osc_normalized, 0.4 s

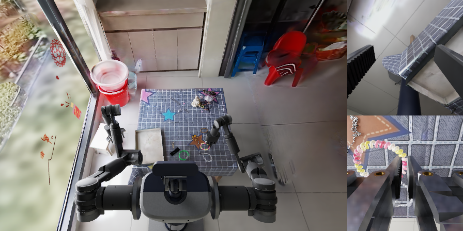R 453 -259 46, 0 1 -100, 1 -100 -1, 7. L 446 413 159, -9 -1 -100, 66 -75 -5, 74. Camera -157 -2 1401, 55 1 -84, 0 -100 -1

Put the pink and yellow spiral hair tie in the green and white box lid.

[-0.132, 0.696, 0.067, 0.079, -0.043, 0.110, 1.00, 0.000, 0.000, 0.000, 0.000, 0.000, 0.000, -0.96]
